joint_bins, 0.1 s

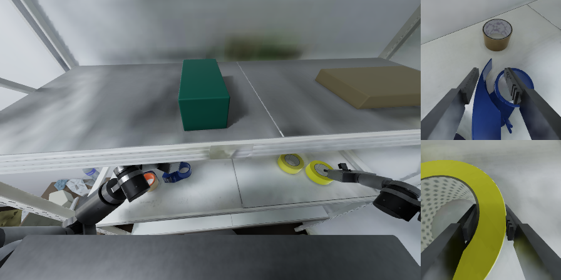R joints 109 -26 38 89 27 -27 -129, 457 -648 32, 66 -2 -75, -4 -100 0, 27. L joints -101 -90 149 -115 16 84 -33, 488 185 105, 64 -29 -72, -42 -91 -1, 33. Torso joints 75. Base. Camera 81 0 686, 68 0 -73, 0 -100 0

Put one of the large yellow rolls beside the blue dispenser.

133 134 128 136 136 123 125 0 128 128 128 128 128 128 128 109 128 128 128 128
